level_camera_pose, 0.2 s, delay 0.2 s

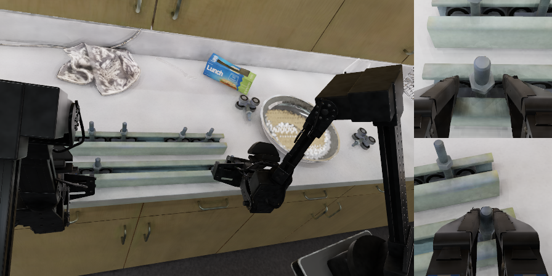R 263 620 485, -7 47 88, 100 4 6, 11. L -157 660 393, -21 53 82, 97 1 24, 40. Camera 710, 23 73 64, 96 -30 0
R566655371493547588600504506011 L461665348479553582597501524040

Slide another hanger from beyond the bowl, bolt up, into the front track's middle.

R552655368493548588600506505000 L461669346480557580597501524040
